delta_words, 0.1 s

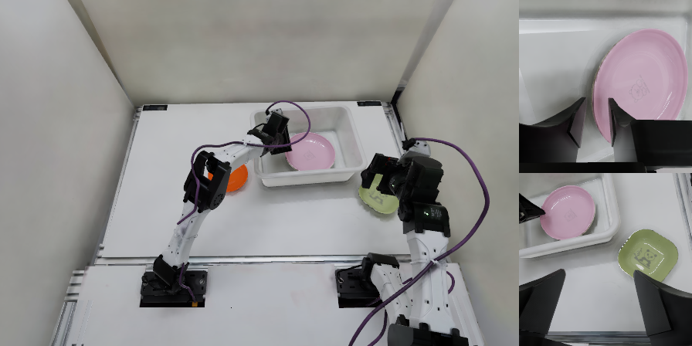R 342 721 429, -2 50 86, 98 18 -9, 87. L 93 912 667, 34 72 60, 91 -41 -3, 27. Camera 967, -1 85 52, 100 1 0

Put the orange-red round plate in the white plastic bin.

R right 0 L left 1 up 6 away 3 tipaway 1
